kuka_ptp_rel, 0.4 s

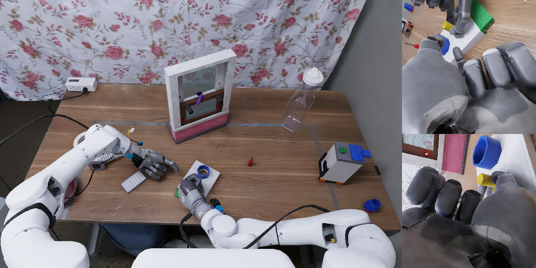R joints -13 -41 -104 -116 -121 -17 50, 435 22 34, 80 -33 -50, -46 -87 -16, 13, tips -34 -156 229, -33 -178 232, -13 -144 135, 8 -147 132, 29 -154 129. L joints 7 47 65 -75 -45 46 -47, 474 100 71, -55 -83 -8, 13 1 -99, 21, tips -58 150 223, -58 179 224, -25 147 126, -5 153 128, 13 161 121. Camera -9 17 968, 59 -1 -81, 1 -100 2

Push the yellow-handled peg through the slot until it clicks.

R: PTP_REL {A1 -0.24, A2 0.23, A3 -0.06, A4 0.73, A5 -0.15, A6 -0.40, A7 -0.34}
R: GRIP(0.0)
L: GRIP(23.0)
